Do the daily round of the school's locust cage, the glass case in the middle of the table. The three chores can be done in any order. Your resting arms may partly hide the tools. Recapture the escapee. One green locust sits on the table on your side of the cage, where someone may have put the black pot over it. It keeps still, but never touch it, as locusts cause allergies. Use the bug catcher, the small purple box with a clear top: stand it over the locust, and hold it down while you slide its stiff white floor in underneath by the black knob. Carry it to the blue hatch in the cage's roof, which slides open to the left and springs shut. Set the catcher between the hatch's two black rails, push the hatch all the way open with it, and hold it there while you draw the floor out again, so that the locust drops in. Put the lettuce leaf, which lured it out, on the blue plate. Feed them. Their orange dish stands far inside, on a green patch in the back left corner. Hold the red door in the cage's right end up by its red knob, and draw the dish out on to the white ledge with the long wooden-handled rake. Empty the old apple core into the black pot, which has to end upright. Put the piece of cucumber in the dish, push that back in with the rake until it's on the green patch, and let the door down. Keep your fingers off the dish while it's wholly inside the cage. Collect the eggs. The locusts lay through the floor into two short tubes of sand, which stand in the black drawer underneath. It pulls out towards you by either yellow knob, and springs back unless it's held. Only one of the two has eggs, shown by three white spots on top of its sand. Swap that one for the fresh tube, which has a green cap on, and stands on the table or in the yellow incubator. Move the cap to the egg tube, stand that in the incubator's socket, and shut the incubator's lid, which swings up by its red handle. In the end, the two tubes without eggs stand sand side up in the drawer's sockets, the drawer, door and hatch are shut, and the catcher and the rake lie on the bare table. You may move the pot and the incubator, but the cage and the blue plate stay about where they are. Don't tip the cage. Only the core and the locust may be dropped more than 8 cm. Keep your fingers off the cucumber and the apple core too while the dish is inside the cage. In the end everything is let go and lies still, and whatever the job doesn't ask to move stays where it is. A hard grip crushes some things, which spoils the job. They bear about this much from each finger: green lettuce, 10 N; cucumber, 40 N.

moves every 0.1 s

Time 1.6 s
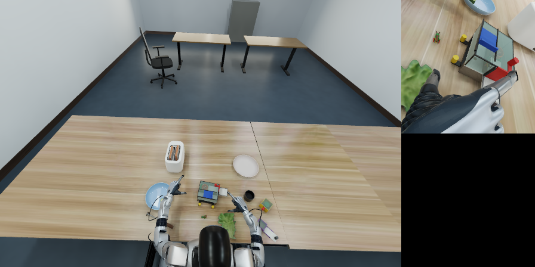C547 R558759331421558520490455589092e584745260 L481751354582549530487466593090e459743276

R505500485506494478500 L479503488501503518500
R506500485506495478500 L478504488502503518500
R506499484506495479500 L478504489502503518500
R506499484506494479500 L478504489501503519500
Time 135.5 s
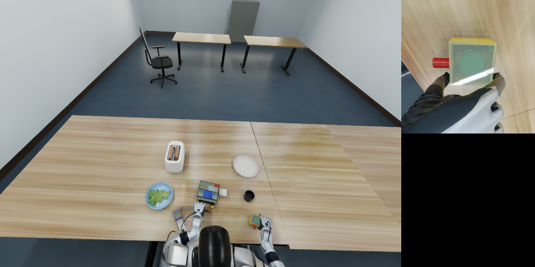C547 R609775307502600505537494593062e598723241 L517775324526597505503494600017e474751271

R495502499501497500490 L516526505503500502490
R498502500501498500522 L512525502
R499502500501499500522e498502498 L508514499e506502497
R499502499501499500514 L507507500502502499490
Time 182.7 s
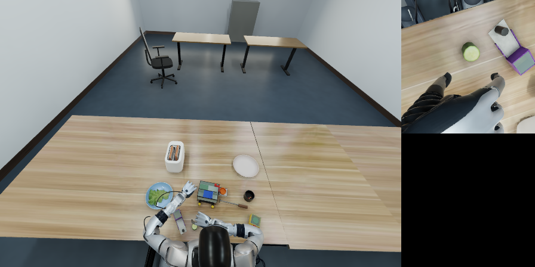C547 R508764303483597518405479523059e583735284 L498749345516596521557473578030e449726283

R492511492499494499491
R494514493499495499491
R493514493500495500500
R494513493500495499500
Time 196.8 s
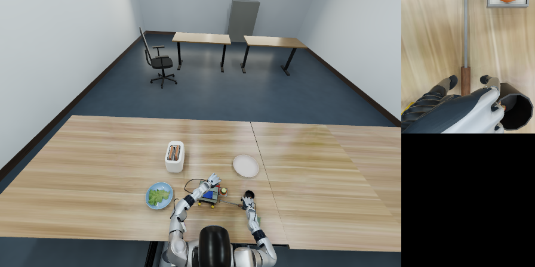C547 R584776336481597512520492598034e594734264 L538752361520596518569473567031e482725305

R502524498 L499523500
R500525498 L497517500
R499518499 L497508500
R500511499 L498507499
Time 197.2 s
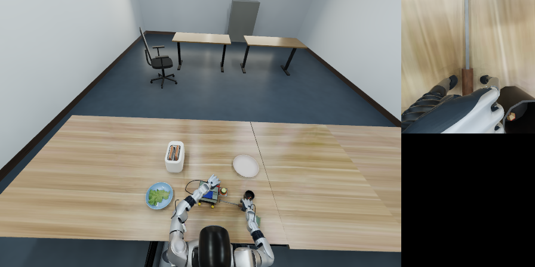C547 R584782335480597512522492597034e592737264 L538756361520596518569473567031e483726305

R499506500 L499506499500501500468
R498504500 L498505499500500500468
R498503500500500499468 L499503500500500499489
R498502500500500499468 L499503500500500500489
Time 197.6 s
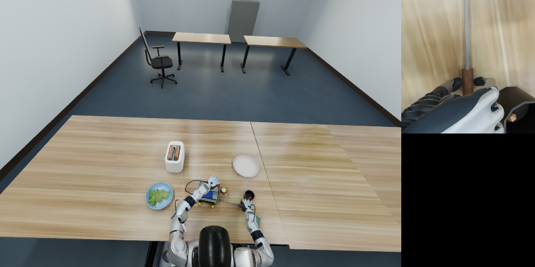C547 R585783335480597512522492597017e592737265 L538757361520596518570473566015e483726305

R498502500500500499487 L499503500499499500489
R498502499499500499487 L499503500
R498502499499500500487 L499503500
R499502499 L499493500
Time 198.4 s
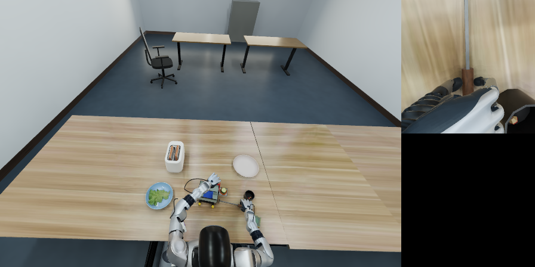C547 R584783335480597510521494598017e593736264 L538749361519596518570474566015e482724306

R507467498501499498490 L499481500
R513458500502499497490 L499490500
R514457500501499498490 L499495500
R523465506 L499498500
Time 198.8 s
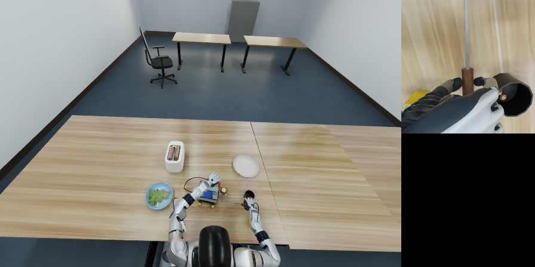C547 R588771334485598509519493598017e597730262 L538746361519596518570474566015e481723306

R530474511502499500490 L499498500
R526485511
R522491516
R517493522
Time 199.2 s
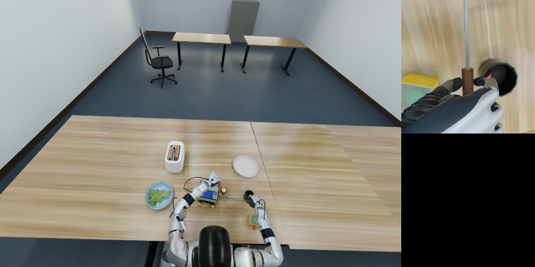C547 R596766338486598510518493598017e599727265 L538745361520596518570474567015e481723306

R516495521501501500490
R510500516
R506501514
R504501514
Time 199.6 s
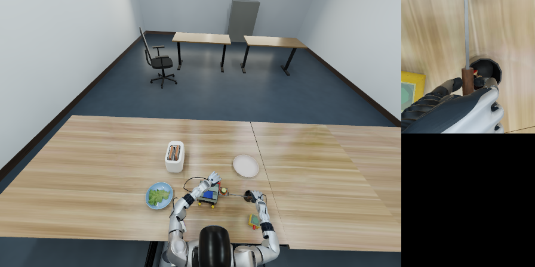C547 R599766344485598510518493598017e597727271 L538745361520596518570474567015e481723306

R505500512
R504499510
R504499507
R501500505
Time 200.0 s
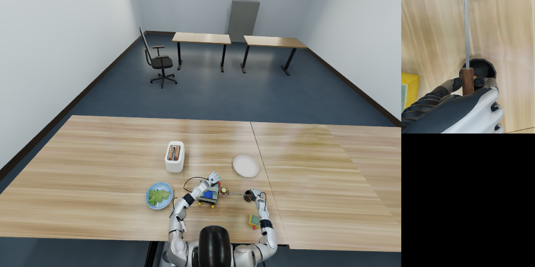C547 R599767347485599509518494598017e596727275 L538745361520596517570474567015e481723306

R499501504
R497502504
R498500504
R501497504503501499490
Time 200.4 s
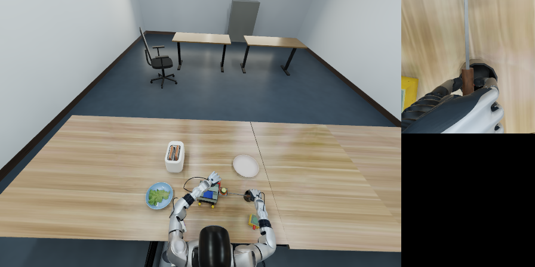C547 R598769347485598509517494598017e595728275 L538745361520596517570474567015e481723306

R502496503
R502496502
R502497502
R502497502
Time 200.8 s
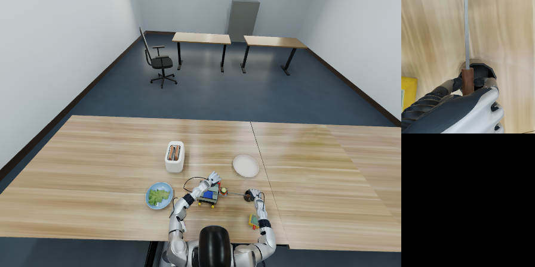C547 R598769348486599510518493598017e595728275 L538745361520596517570474567015e481723306

R502497502
R502497501
R501498501
R501498501
R501498501
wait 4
R497499501
R494499501 L500500501
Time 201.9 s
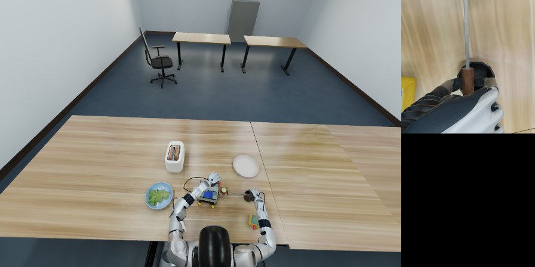C547 R598768348486598511518492598017e595728275 L538745361520596517570474567015e481723306

R494499501
R492501501
R491503500
R489503500
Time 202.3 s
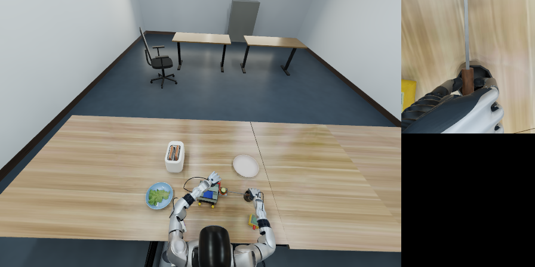C547 R597768349486598512519491598017e595728275 L538746361520597517570474567015e481723306

R491503500
R494504499
R496504498
R496503499
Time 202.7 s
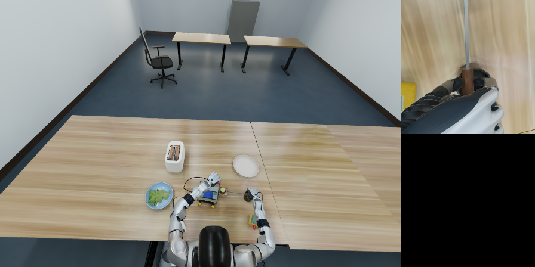C547 R595767349486598512519491598017e594729275 L538746361520597517570474567015e481723306

R496503499
R498503498
R499502499
hold
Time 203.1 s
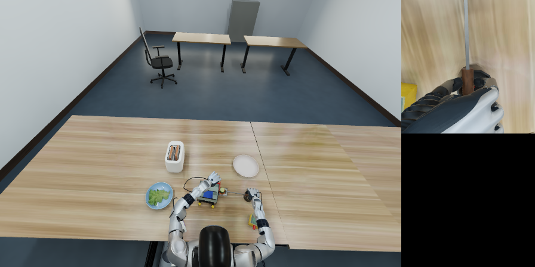C547 R594768349486598511518492598017e594729275 L538746361520597517570474567015e481723306

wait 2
R493501501
R487502502
R477502503
R473501505500500501490
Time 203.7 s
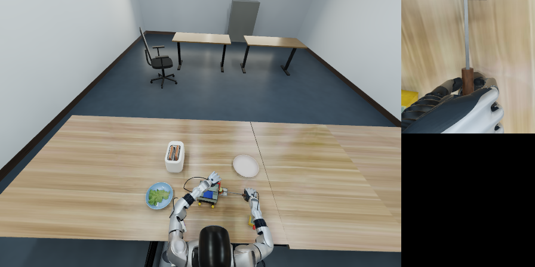C547 R589769349485598510518493598017e593731276 L538746361520597517570474567015e481722306

R468500506
R468500506501500502490
R468500505
R468500506
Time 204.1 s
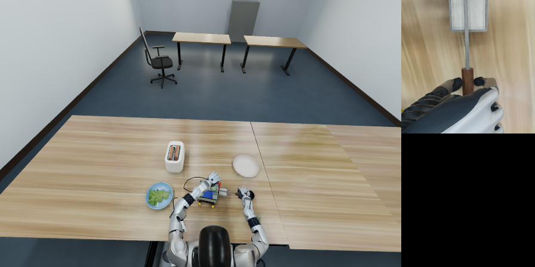C547 R578770351483598510518493598017e588734279 L538746361519597517570474567015e481722306

R468499506
R468499506
R470498505
R470499505
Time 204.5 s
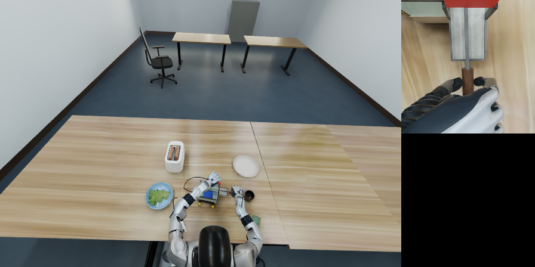C547 R566770353483598510519493598017e583736283 L538746361519597517570474567015e481722306

R477498504
R482498503
R491499502
R495498501
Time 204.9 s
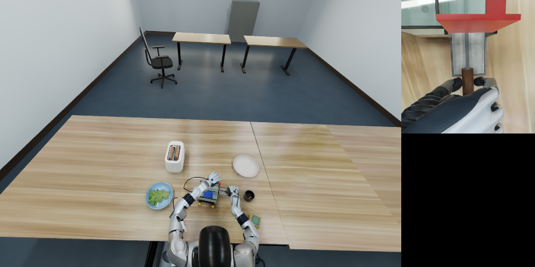C547 R561770354483598510519493598017e581737284 L538746361519597517570474567015e481722306

R511496499
R524494497
R535493496
R533494496
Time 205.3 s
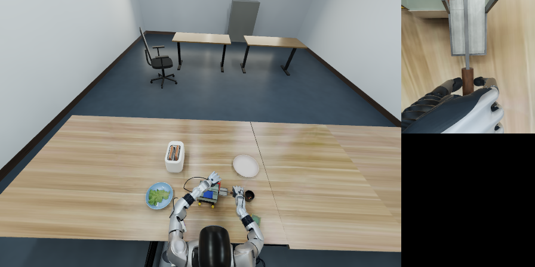C547 R570770352485598510520493598017e585736282 L538746361519597517570474567015e481722306

R531493498
R522495499
R519496499
R517497499
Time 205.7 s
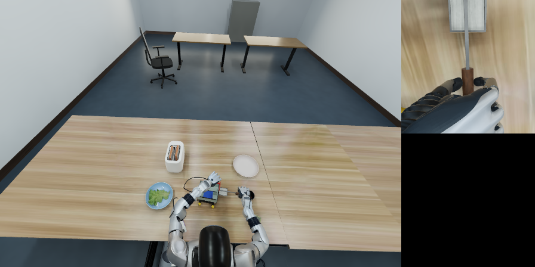C547 R580769351485598510518493598017e590733279 L538746361519597517570474567015e481722306

R517497499
R514497499
R511497500
R509497500
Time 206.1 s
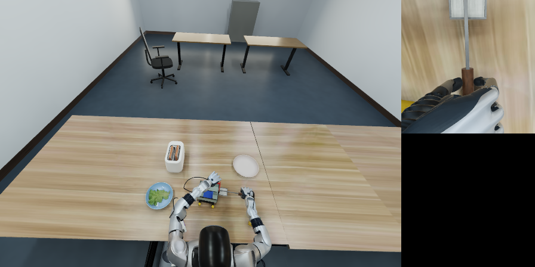C547 R584768350484598510518493598017e591732277 L538746361519597517570474567015e481722306

R510497500
R510497500
R510497500
R507497500
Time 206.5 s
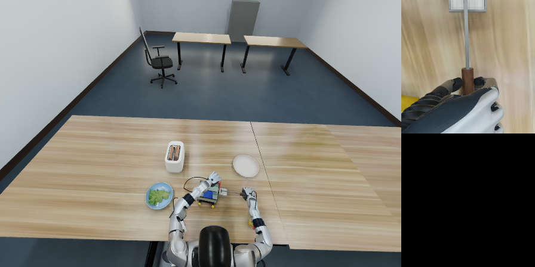C547 R587768350484598510518493598017e592731277 L538746361519597517570474567015e481722306

R504498500
R503498501
R503498501
R502498501
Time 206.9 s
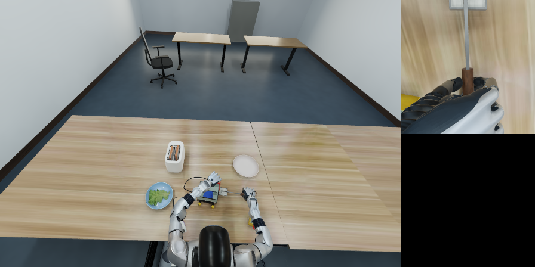C547 R587768350484598510518493598017e592731276 L538746361519597517570474567015e481722306

R502497501
R501498501
hold
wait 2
R497500485
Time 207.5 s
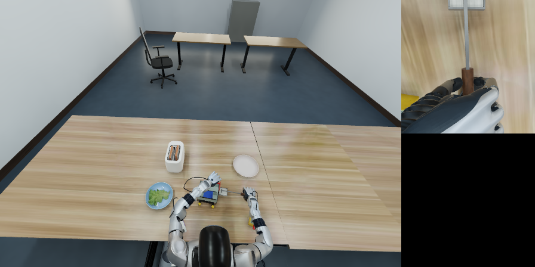C547 R588768349484598511518492598017e593731275 L538746361519597517570474567015e481722306

R494500471
R493498470501500501490
R490503477502500502490 L500509500
R491515477502500503490 L500517500
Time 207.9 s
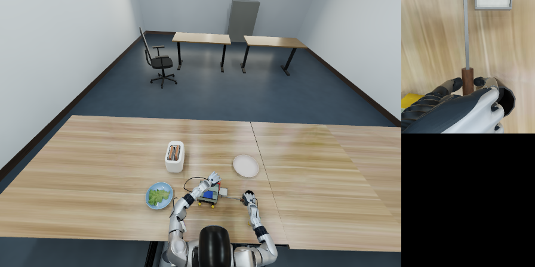C547 R585770339483598510519493598017e595732267 L538747361520597517570474567015e481723306

R494527485 L500524500
R495532495 L500527499
R498531500 L500523499
R500529497 L500520499
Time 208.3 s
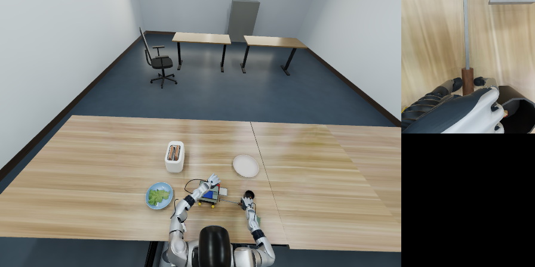C547 R584780337480597512520492598017e593736265 L538754361520597517569474567015e483725305

R501519498 L500515499
R499513498 L500512499
R499507498 L500508499500501500519
R498505498 L500505499500501500519
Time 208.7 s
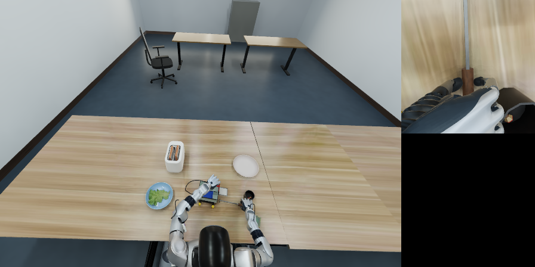C547 R585783336480597512520492598017e592737265 L537757362520596518569474568020e483726305

R498504498499499500517 L500491499500501500513
R498503498499499500517 L505479494
R498498498499499500513 L498473484496503499507
R498494498 L492473475493504497507
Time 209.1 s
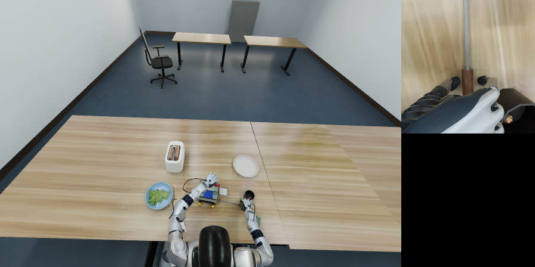C547 R584783336480597512519492598027e592737265 L533750362518597517567475570030e479725305

R499494498 L494483479494504497500
R500487498 L494494475492505496510
R500479498 L487504470490504495510
R500473498 L480505466488504495506
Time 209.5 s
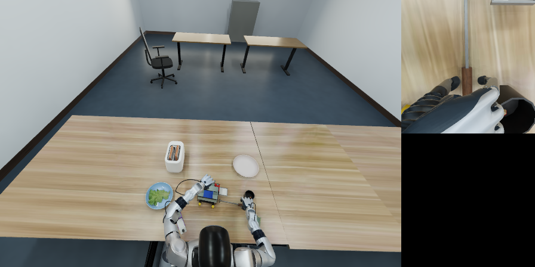C547 R584777336481597512518492598027e594734264 L526749355521597508566480572039e470726301

R501467496500501500500 L482502466489505494511
R502463493501501499500 L481502466489505494511
R502460492502501499500 L480503466489505494506
R504469484506503497512 L482501465489506494511
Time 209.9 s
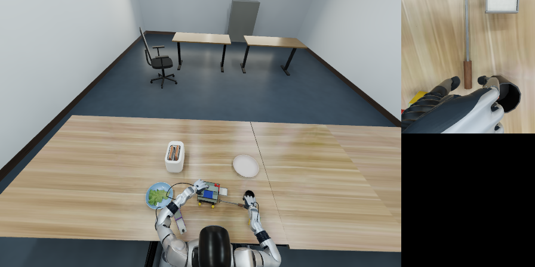C547 R585766335483598513519490598027e597730262 L517750347525597497565485574047e461728295

R509477475509506495512 L480501465489505494510
R511483472510507493507 L480503466489505494506
R513482474513507491511 L480504466489505494510
R514485473514507491511 L479505467488505494510
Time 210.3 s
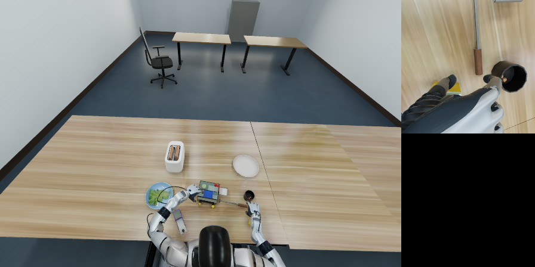C547 R588761323491597524526479594043e599727250 L505752336530594482565493575061e452727287

R514489474513506491507 L480505469489504494506
R514489472514507490511 L487515474491504494507
R516490469515507489510e486499459 L490525478492504494507
R513492473513506491506e485499464 L494524484494503495505
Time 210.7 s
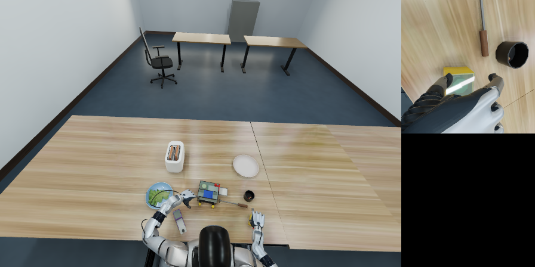C547 R594759311504593537532464587054e595725236 L498758329534590472566498575068e448727281

R513494474512505491512 L500528490496503497500
R512497474511505490511 L506529494498503498500
R512502471509506491506 L507531495498503498500
R507501482506503494500 L504521495498503499500
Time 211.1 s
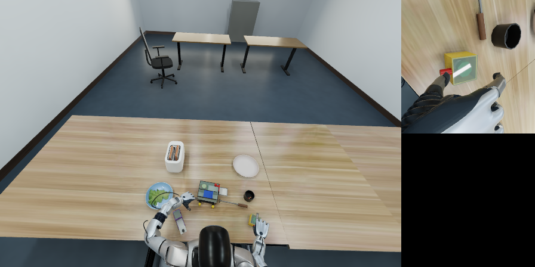C547 R597758304515586548533450580064e590725227 L499766329535589471566499575069e450730281

R504508488503501496505 L505517495498503499500
R502513492502501497505 L506515495498503498500
R503518490 L508514495499503498500
R501517491 L506512495499503498500
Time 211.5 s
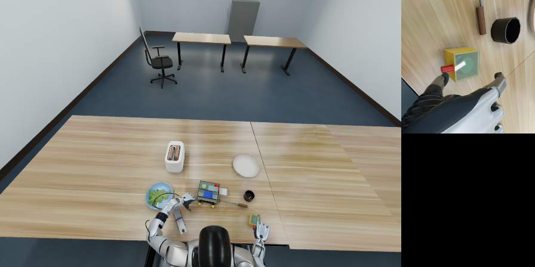C547 R599760302519583553533444576067e588726226 L499771330535589470566499575069e452732282

R500515492499500499500 L506510495499503499500
R499514492 L506509494499503498500
R499514492 L506509494499503498500
R500513492498501499500 L507509494499503498500
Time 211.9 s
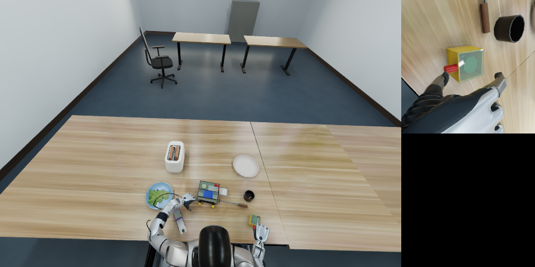C547 R600763301520582554532442575067e587728226 L499774331535589471566499575069e453733283

R500513492 L507508494498503498500
R499510493 L506505493498503498500
R498507494 L505503493499503498500
R497505495 L506502493499503498500
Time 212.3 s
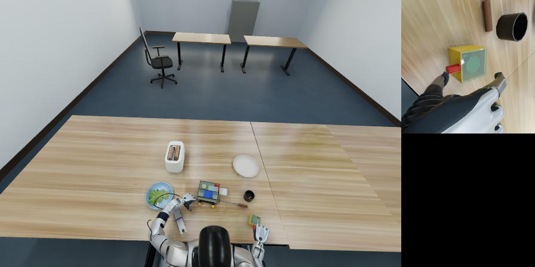C547 R600765300521582554533442575067e586729226 L500775331535589470566499575069e454734283

R498505494 L506502493499503498500
R498504494 L506502492498503498500
R498504494 L506501493499503498500
R498503496 L504501494499502499500
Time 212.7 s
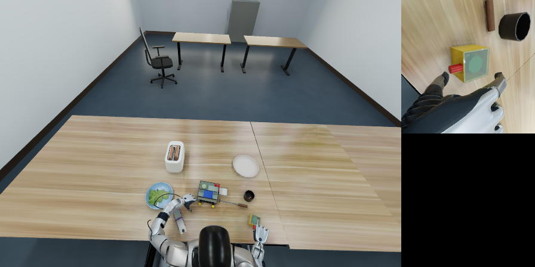C547 R600766300521582553533443575067e586729225 L500776330535589470567499575069e454734283

R499502498 L503501495
L502501497
hold
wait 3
R500511500
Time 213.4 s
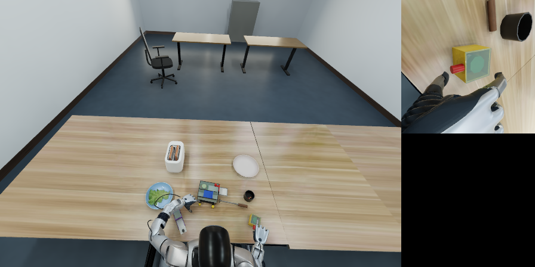C547 R599766299521583552533444576067e586728225 L501776329535588469567499574069e454734283

R500522500
R501527501
R501526501
R503518505
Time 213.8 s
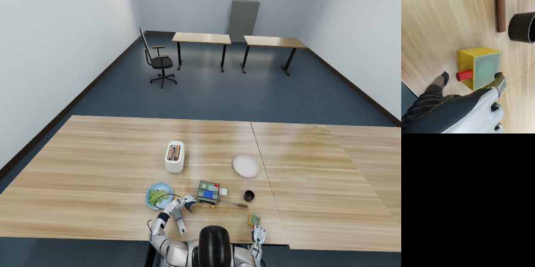C547 R600774300522582553532443576067e584733228 L501776329535588469567499574069e454734283

R504512507
R504506508
R504503509
R503500507
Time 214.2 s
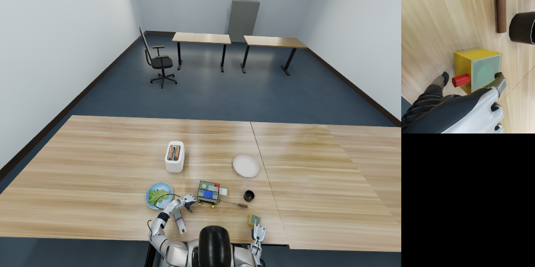C547 R601776303522582553532443576067e584735230 L501776329535588469567499574069e454734283

R503497504
R503493503
R503488505
R504484506499501501500 L501507503
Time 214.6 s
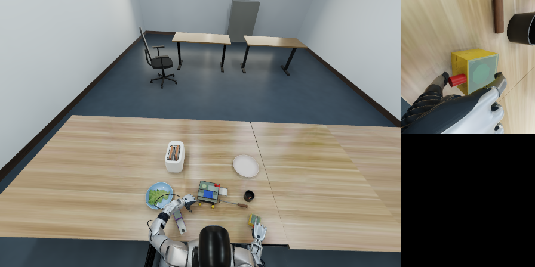C547 R601774304521583551532445577067e586734231 L501776329536588469567499574069e454734283

R503482506498501502500 L503514506500499499500
R503479509495500503487 L503516507
R502479511493500504487 L499514506
R502480513491500505484 L498511503
